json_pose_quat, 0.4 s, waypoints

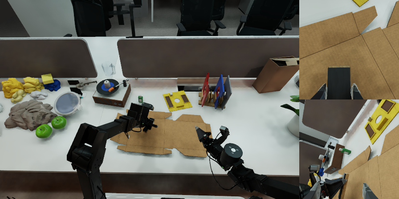R 311 -139 161, 89 43 -16, 6 -45 -89, 47. L 424 97 62, 48 -46 -74, -50 -84 20, 25. Camera -66 76 819, 66 3 -75, 2 -100 -2
{"right": {"position": [0.311, -0.139, 0.161], "rotation": [0.459, -0.719, 0.248, -0.459], "gripper": 0.047}, "left": {"position": [0.424, 0.097, 0.062], "rotation": [0.181, 0.909, -0.213, 0.309], "gripper": 0.025}}

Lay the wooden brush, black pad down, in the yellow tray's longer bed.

{"right": {"position": [0.347, -0.073, 0.168], "rotation": [0.625, -0.637, 0.322, -0.318], "gripper": 0.046}, "left": {"position": [0.423, 0.056, 0.102], "rotation": [0.367, 0.878, -0.069, 0.300], "gripper": 0.000}}
